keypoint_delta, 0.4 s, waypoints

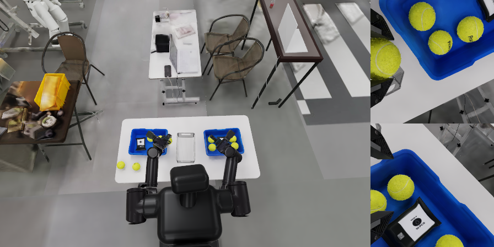R 243 1478 621, -12 83 55, 76 43 -48, 83. L -145 1439 600, 13 89 43, 50 -44 75, 62. Camera 1602, 0 89 46, 100 0 0

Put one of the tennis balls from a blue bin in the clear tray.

R506518520498509493490508481 L525500497497503493513495510
